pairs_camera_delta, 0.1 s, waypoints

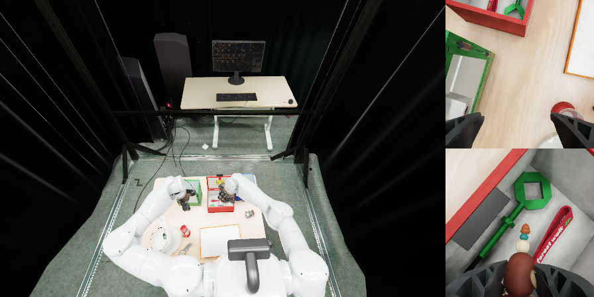R 3 353 1268, -29 63 72, -62 -70 36, 25. L -210 336 1115, 14 60 79, 29 74 -61, 57. Camera 1274, -1 -64 -77

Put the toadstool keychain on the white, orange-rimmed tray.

R: position x=+6 y=-28 z=-32 rotation rx=+0.2 ry=-0.3 rz=+0.0 grip=-25 | L: position x=+0 y=+0 z=+0 rotation rx=-0.1 ry=+0.0 rz=+0.1 grip=+1
